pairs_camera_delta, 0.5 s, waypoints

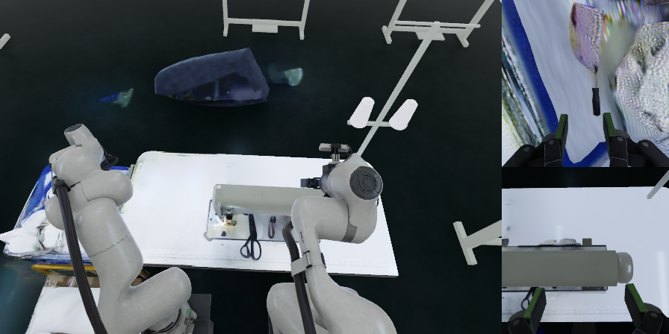R 228 54 920, -3 6 100, 100 2 3, 90. L -656 88 1348, 12 71 69, -93 -16 33, 45. Camera 1197, 2 -54 -84

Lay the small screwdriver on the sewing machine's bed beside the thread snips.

R: grip=+1 | L: position x=-7 y=-5 z=+7 rotation rx=+0.0 ry=-0.1 rz=+0.2
